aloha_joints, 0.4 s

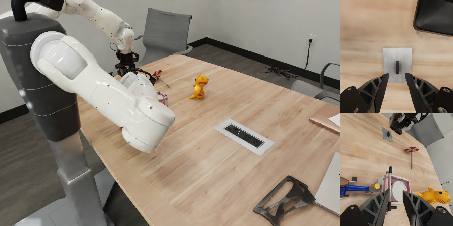R joints -60 -19 26 -134 8 32 6, 367 -72 145, 61 52 -59, 75 -15 64, 22. L joints -16 -67 69 -66 120 -10 46, 492 261 60, 1 0 -100, 100 3 1, 29. Camera -241 -856 752, 56 59 -58, 72 -69 0
[-0.286, -1.170, 1.196, -1.155, 2.088, -0.183, 0.811, 0.37, -1.055, -0.336, 0.451, -2.347, 0.132, 0.556, 0.098, 0.27]

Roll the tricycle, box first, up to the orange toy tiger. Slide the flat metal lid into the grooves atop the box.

[-0.237, -1.187, 1.194, -1.110, 2.087, -0.175, 0.811, 0.35, -1.051, -0.384, 0.428, -2.309, 0.092, 0.561, 0.110, 0.30]
